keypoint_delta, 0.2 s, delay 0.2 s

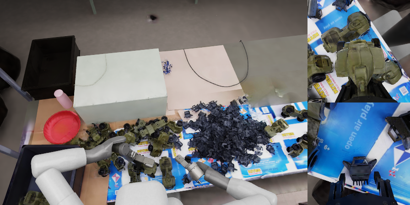R 204 1322 191, 0 100 0, 78 0 63, 59. L -74 1164 239, 40 90 -16, -36 0 -93, 26. Camera 1352, -1 87 49, 100 1 0

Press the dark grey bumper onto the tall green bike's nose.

R500500502547500538455500464 L500500500510500524491500475
